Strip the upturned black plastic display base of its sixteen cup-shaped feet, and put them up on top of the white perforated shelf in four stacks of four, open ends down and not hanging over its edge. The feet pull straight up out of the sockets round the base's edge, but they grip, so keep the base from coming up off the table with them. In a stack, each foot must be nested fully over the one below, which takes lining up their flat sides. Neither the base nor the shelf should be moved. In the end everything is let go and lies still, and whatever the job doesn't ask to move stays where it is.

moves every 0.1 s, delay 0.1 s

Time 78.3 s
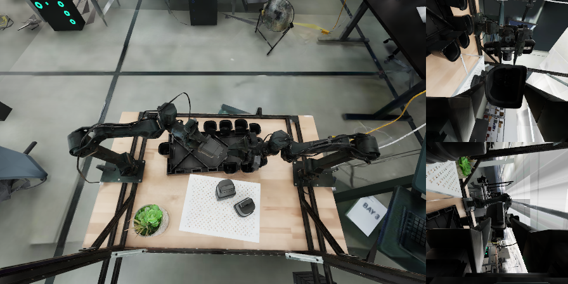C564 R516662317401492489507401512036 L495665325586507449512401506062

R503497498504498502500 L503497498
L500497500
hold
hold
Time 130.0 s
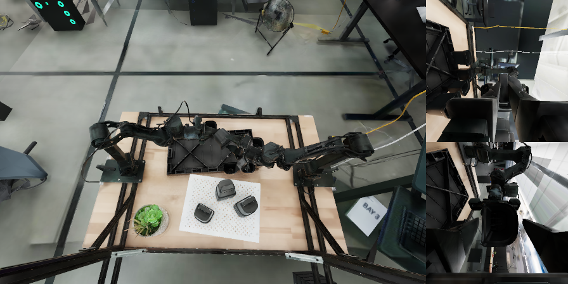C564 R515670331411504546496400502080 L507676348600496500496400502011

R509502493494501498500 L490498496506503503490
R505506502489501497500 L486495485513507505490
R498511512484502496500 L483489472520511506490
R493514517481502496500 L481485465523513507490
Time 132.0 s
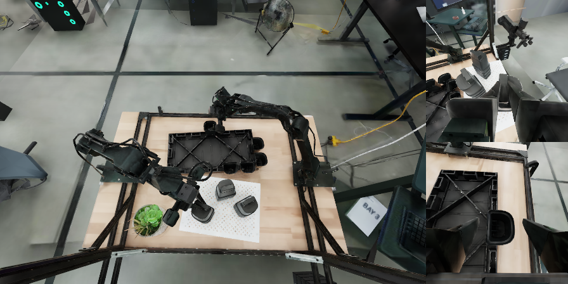C564 R495707378435576499494497600080 L494650262570561462453499412011

hold
hold
hold
hold
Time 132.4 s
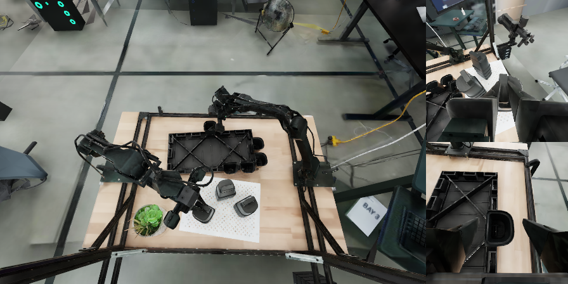C564 R495708378435576497494499600080 L494650262570561463452501412011

R500504499 L499501500
R501510500 L499504500500500501490
R501516500 L500513500
R501521500 L500517501
R500518500 L501525500
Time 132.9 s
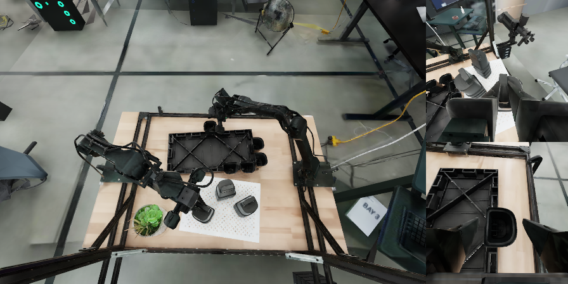C564 R495712378435576497494499600080 L494653262569562463452501412011

R500515500 L501527500
R500508500500500500467 L501525500
R500504500500500500467 L501523500
R500501500500500499478 L501516501
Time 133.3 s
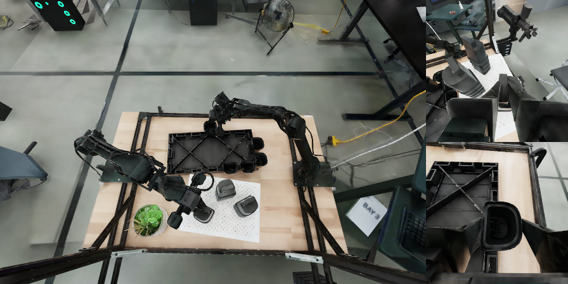C564 R495717378435576497494499600065 L494663262569562463452501412011

R500500500500500500486 L500511501
R500500500500500500486 L500505500500500500526
R501501500500500500486 L500501500500500500526
L500500500500500500521
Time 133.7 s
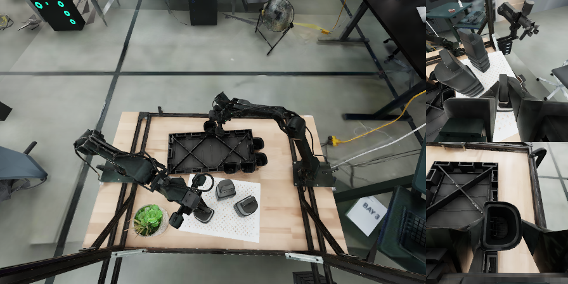C564 R495717378435576497494499600061 L494667262569562463453501412023

hold
hold
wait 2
L497494502
L494488504
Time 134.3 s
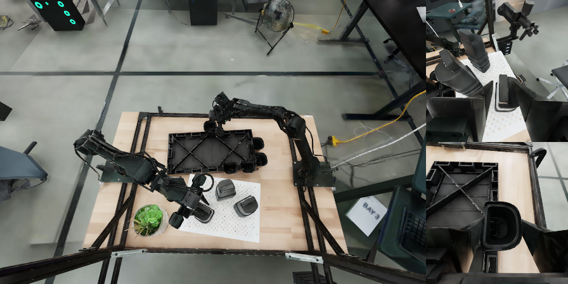C564 R495717378435576497494499600061 L494667262569562463453501412035

L490478505
L488473506
L489481516500498501500
L491493525500497503500
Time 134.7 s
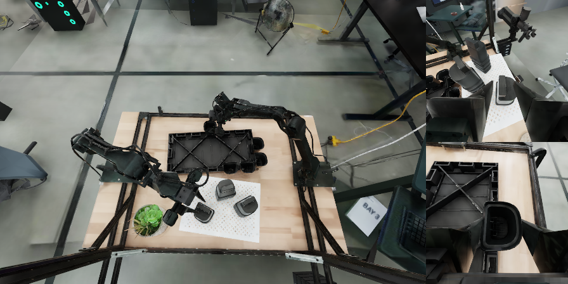C564 R495717378435576497494499600061 L490658264570562463453501412035

L495508536501494505500
L496517541502493506500
L498528548503491507500
L499535551503491507500
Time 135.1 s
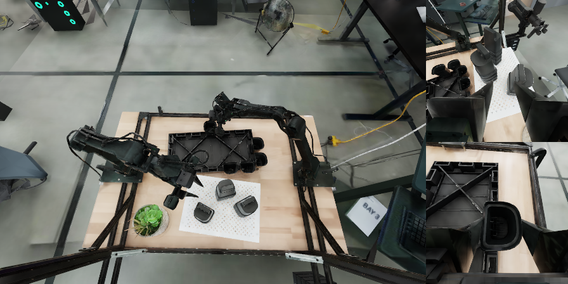C564 R495717378435576497494499600061 L489662279568567470461499408035

L500541554503490507500
L501544556503489508500
L501546557502489508500
L501547556502489508500
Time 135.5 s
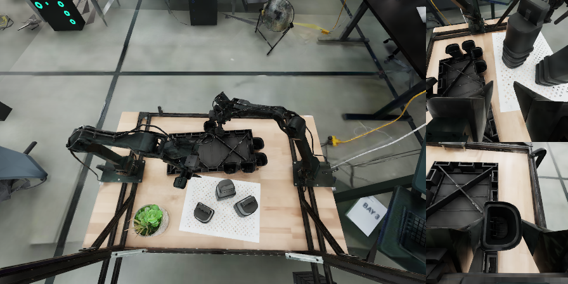C564 R495717378435576497494499600061 L489678301564575483475500403035

L501549554502489507500
L502550553503489507500
L502552552502489507500
L501552551502490507500
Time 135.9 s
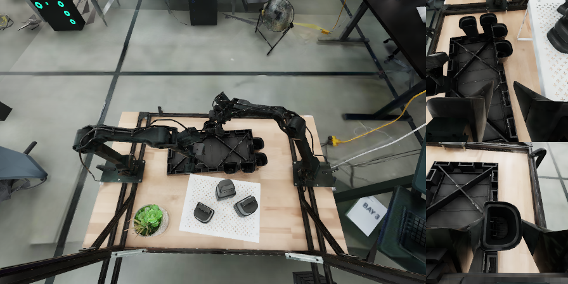C564 R495717378435576497494499600061 L491697323558581495489501401035

L501551547502491505500
L501550543502492505500
L501546534501494504500
L500543528501495503500
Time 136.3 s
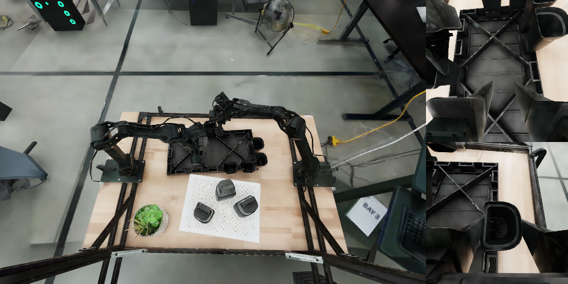C564 R495717378435576497494499600061 L492717341552585503502503400035

L500537515501497501500
L500531505
L500521500
L500515501
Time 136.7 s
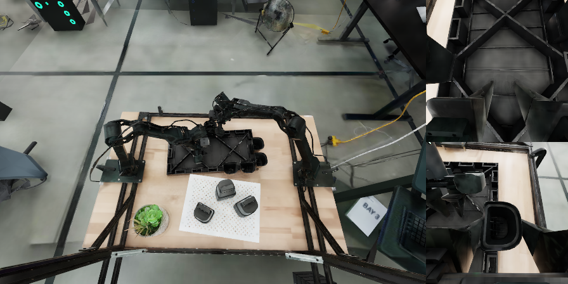C564 R495717378435576497494499600061 L492731346551586506505504400035

L498511500499500502500
L495510498499500503500
R499498500 L492511496499500504500
R498495501501500501490 L488515496498500505500
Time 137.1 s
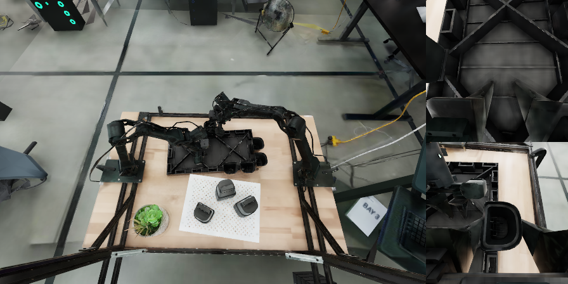C564 R495717378435576497494499600061 L492734346550586506505504400035

R498492501 L489513497498500505500
R499489501 L491511497498500504500
R499485501 L493510497499500504500
R500481500 L493509497499500504500
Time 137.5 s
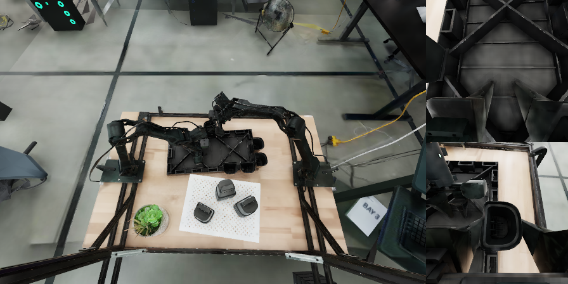C564 R495717378436577497494499600061 L492734346551586505505503400035

R500474500500500501490 L494507498500500503500
R499468500 L495506498
R499463500 L501497501500500499500
R500469500 L508486503501500496500
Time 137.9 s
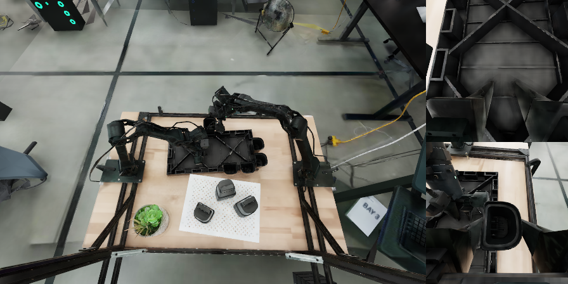C564 R495705378435576497494499600061 L492734346550586505505504400036

R507471497495502501490 L503477501
R512470494491503503490 L500468500
R514472488486504505490 L499461497508504497500
R513475483483505507490 L496461494516508495500
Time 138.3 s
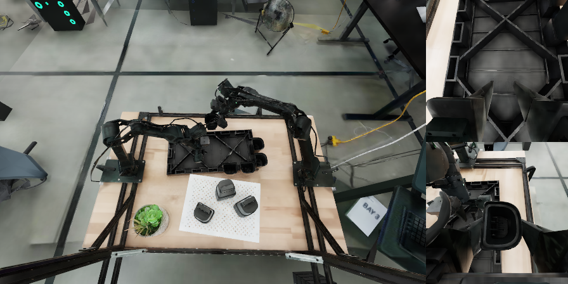C564 R498695377433574493497507600061 L492725346551586506504505400036

R512477478479506508490 L496460489524513493500
R510477475477506509490 L495459487528515493500
R509478472475506509490 L495458483531517492500
R508479470475505509490 L495458481534517491500
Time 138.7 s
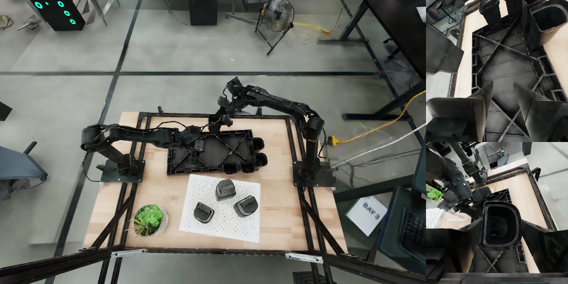C564 R502687368424561480504536593061 L490709341563575521487537408036

R506480468474505509490 L495459479535517490500
R505480467474505509490 L496458477536518490500
R504482466473504508490 L497459476536517490500
R503482466474503507490 L498460476537516490500
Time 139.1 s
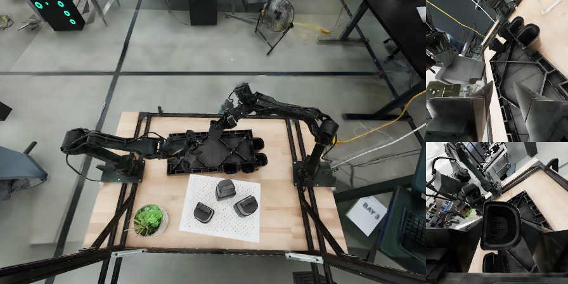C564 R504679355414541469505567574061 L489692332580550533476578441036

R502483467475502506490 L500462476536515490500
R501484469476502506490 L501464477534514491500
R500486471478501506490 L501468477532512492500
R500487474480501506490 L501471480530511492500
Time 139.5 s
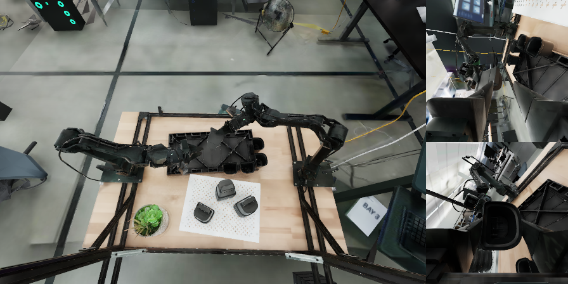C564 R504673342409520462500588547061 L489678322593520530482598491036

R500489479484500504490 L501477483525509494500
R499491483486500503490 L501481486521507495500
R499494491493501502490 L501491492511504497500
R500497497 L500497498504501499500
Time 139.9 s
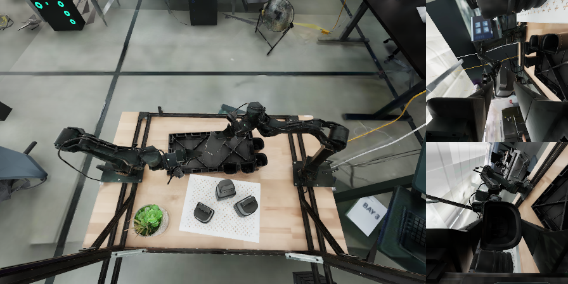C564 R503670334408506460494596527061 L489669316598502522493597524036

R500498500
R500498500
R500498500
R501498500
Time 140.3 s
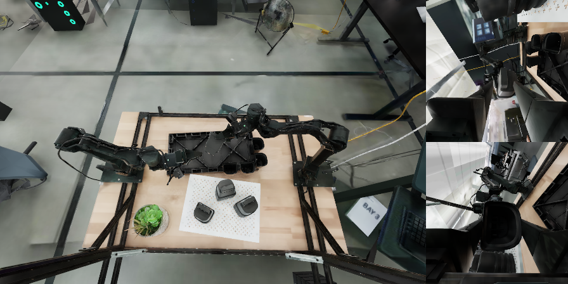C564 R503670334408505461494596526061 L489669315598502521493597525036

hold
hold
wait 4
L507500502
L513501503500501500500
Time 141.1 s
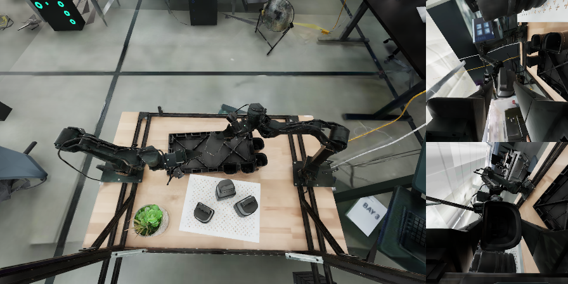C564 R503669334408505461494596526061 L489669316598502521493597525036

L520501506
L524500506500503499500
L520501505
L513500504
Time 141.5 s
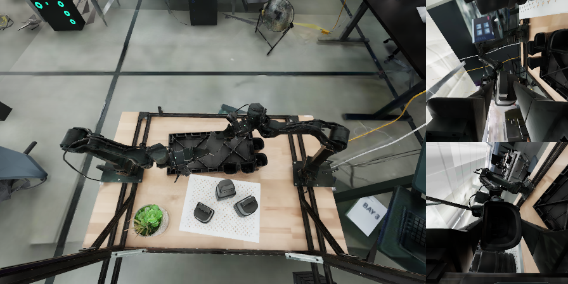C564 R503669334408505461494596527061 L497669318598501519494597525036

L506501501500500500464
L503500501500500500464
L501500501500500500477
L501500500500501500490
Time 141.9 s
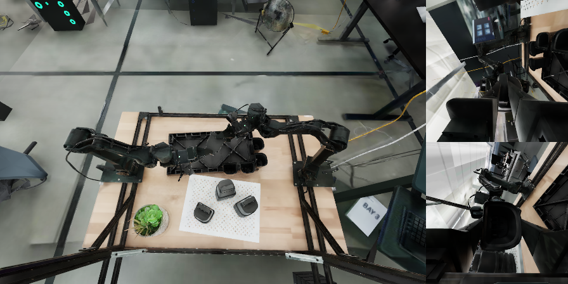C564 R503669334408505461494596527061 L500670318598501519494597525011

R500501500500499500520 L501501500500500501490
R500500500500500501520 L500500500500500500490
R501500503500500500515 L499500499
R502500505 L499501498
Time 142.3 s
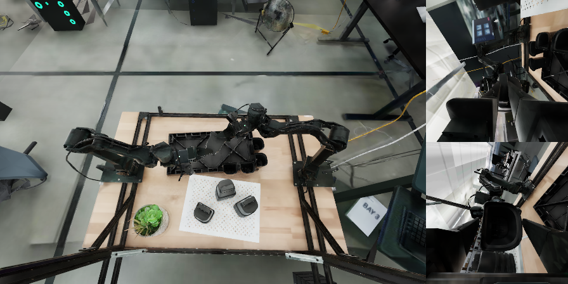C564 R503669334408504461493596527079 L500670318598501519494597525011

R505498512 L498502497
R508496516 L497502494
R513504509506498497500 L495494488491500503490
R516513500512496492500 L493484484482500506490
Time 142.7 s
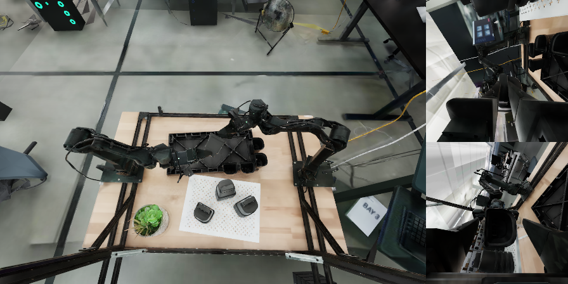C564 R506669338408506461494596527079 L499670316598502518494597524011

R521524491519494488500 L491475477473500509490
R524530488522492486500 L489472473469500510490
R528534483525489483500 L488468467464499512490
R531537481527487482500 L488467463462499513490
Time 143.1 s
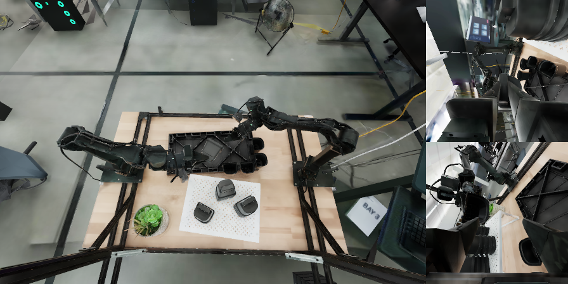C564 R514678334416533457508586551079 L495660306596522514480597487011

R534539479528485479500 L489467458460499514490
R534540479528483478500 L491470455459499515490
R534537481528481477500 L496475450459500516490
R534537482528480476500 L500480447459500516490
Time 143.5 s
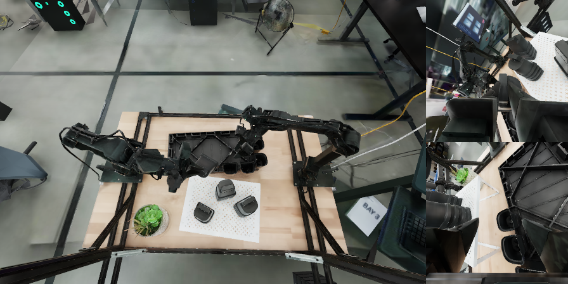C564 R528693325443572460514557581079 L491646289588547498462570439011

R532534483526480477500 L504488447461500516490
R530531485524481478500 L506493448463499515490
R524524488519483481500 L507504456470499514490
R520519491516486484500 L508511462476500513490
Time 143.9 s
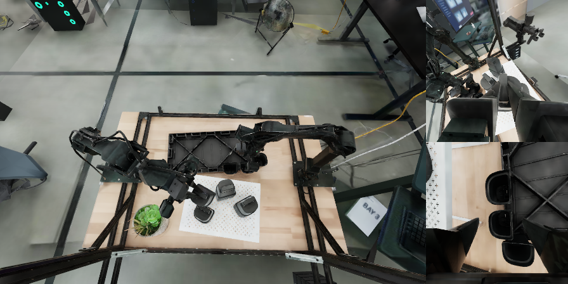C564 R541706317484597480499520598079 L492642266575559469453514413011

R510510496509493492500 L505509480487500508490
R503503499503498497500 L501503493496500503490
hold
hold
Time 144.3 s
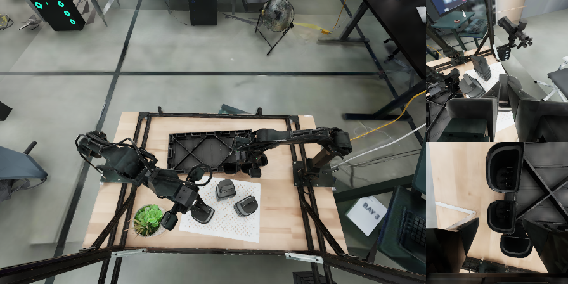C564 R544709317493599487494513599079 L494644261570561463453501412011

hold
hold
R499505499 L500501501
R499510498 L499504500
R501517498 L500512500
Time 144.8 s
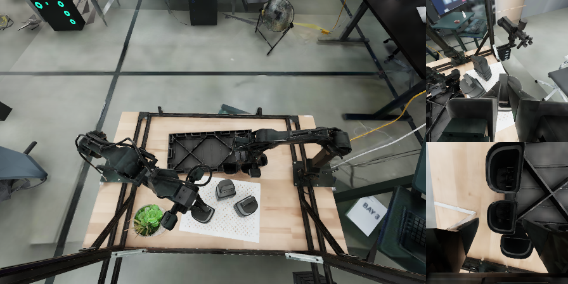C564 R544711316493599487494513599079 L493645261570561463452502412011

R501520499 L500519500
R500518500 L500525500
R500513500 L501527500
R501507500500500500467 L502526500
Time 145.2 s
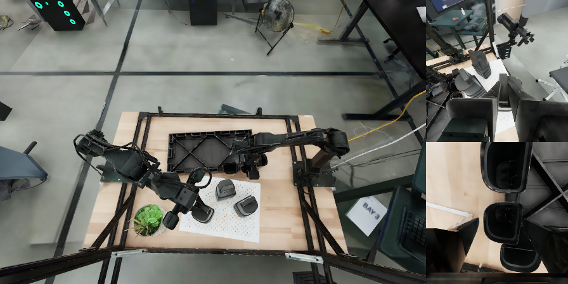C564 R544717316493599487494513599079 L493652261570561463452502412011

R501503500500500500467 L502524501
R500501499500500500478 L501517500
R500501500500500500486 L500511500
R500501500500500500486 L500505500500500501526
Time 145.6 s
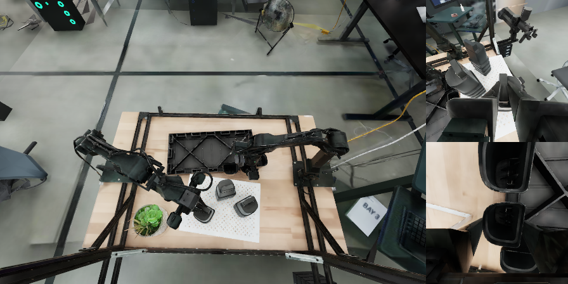C564 R544718316493599487494513599062 L494661262570561464453502412011

R501501500500500500486 L500503500500500500526
L500500500500500500521
L499501500500500500505
hold
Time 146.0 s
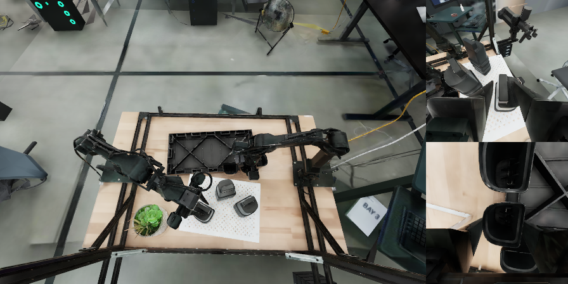C564 R544718316493599487493513599062 L494661262570561464453502412035

hold
hold
hold
L497495502
L494489503
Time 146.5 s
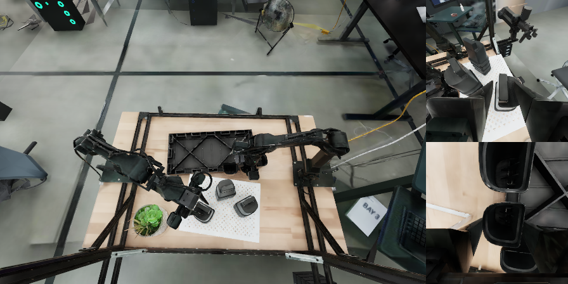C564 R544718316493599487493513599062 L493661262570561464453502412036

L490478504
L488472505
L491482518501501502500
L496495529502502504500
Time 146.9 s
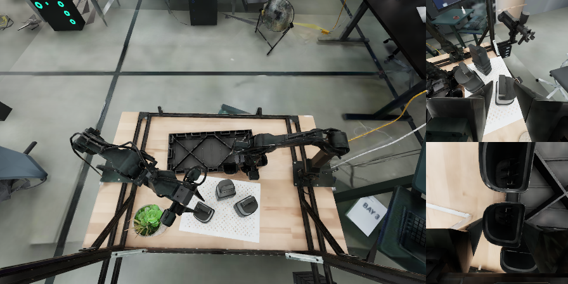C564 R544718316492599487493513599062 L490653264570561464453502412036

L502515541503502506500
L505527545504503507500
L509540550505503508500
L511545551506504508500
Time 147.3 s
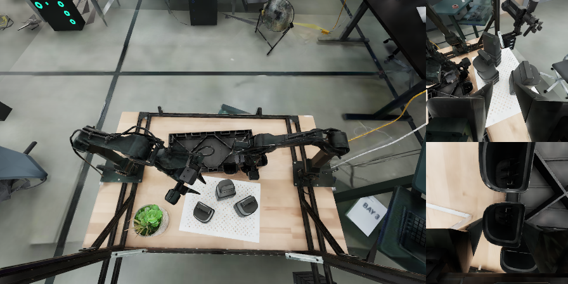C564 R544718316492599487493513599062 L492659281564568465450502413036

L512552550506505509500
L512553549506505509500
L512554546505505508500
L513556545505505507500
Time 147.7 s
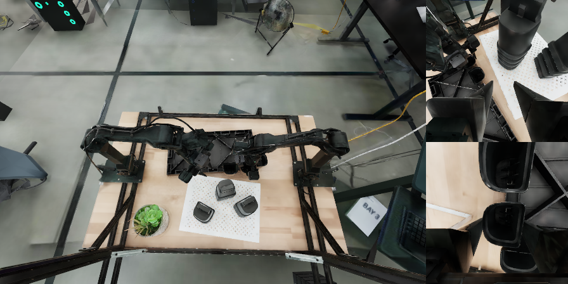C564 R544718316492599487493513599062 L497680301553578467445502416036

L513558543504505507500
L513559541504505507500
L513560539504504506500
L513561538504504505500
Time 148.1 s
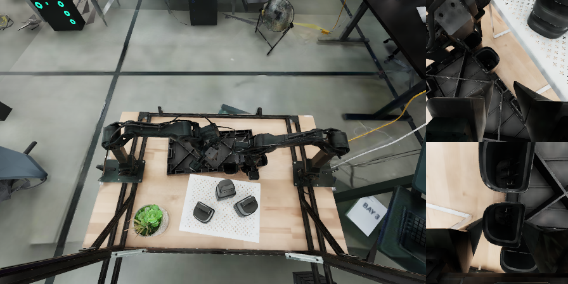C564 R544718316492599487493513599062 L503707320542585469439501421036

L513557532503503504500
L512553527502502504500
L507541515
L503532505
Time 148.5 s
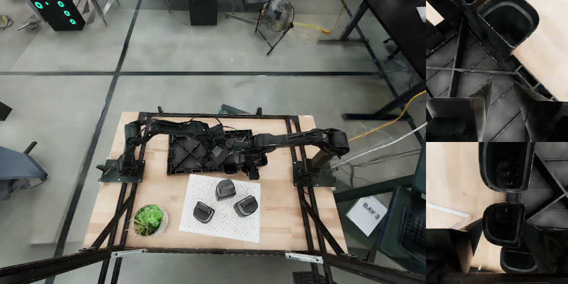C564 R544718316492599487493513599062 L506726330537588470437500423036

L501521500
L501514500
L499510499
L496510499500500502500
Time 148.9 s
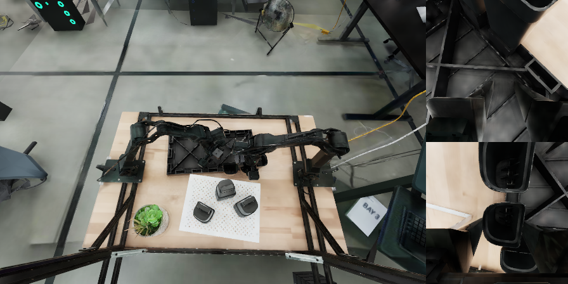C564 R544718316492599487493513599062 L507734330537588470436500423036

R499500500 L494510499500500503500
R499499500 L492512499500500504500
R499495500 L492512499500500504500
R499492500 L493511499500500504500
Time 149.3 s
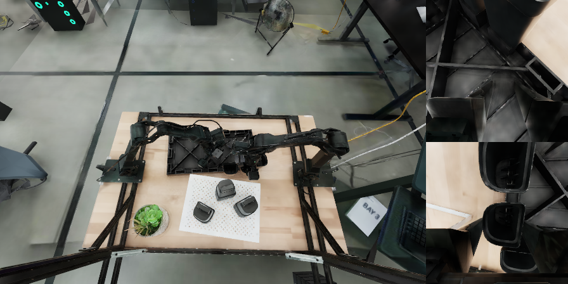C564 R544718316493599487494513599062 L507734330537588470436500423036

R500487500 L494510499500500504500
R500481500 L495509499500500503500
R499474500 L495508499
R499470500 L496506499
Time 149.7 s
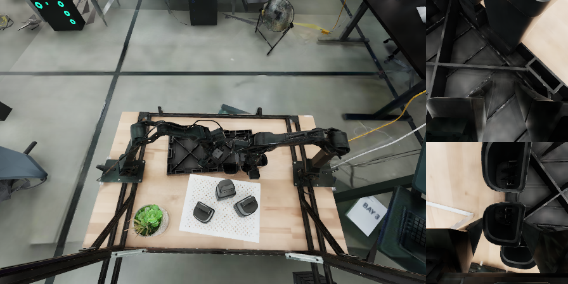C564 R544713316493599487494513599062 L506734330537588469436500423036

R500470500 L502497500500500499500
R500469500 L505488500500500497500
R498468499495504503490 L503477500
R496467498490507506490 L500467500
